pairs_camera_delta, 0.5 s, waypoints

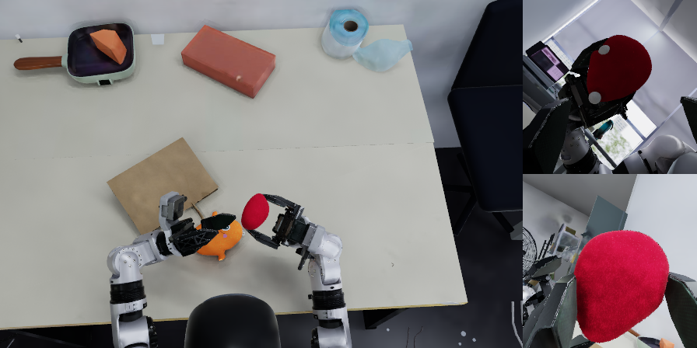R -8 70 785, -78 -40 -48, 41 -91 10, 57. L -72 94 804, 88 -31 -35, -30 21 -93, 82. Camera 983, -1 -44 -90

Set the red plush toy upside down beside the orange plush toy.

R: position x=-6 y=+3 z=-3 rotation rx=+0.3 ry=-0.9 rz=-1.1 grip=-40 | L: position x=+6 y=+0 z=-5 rotation rx=+0.7 ry=+1.1 rz=+1.1
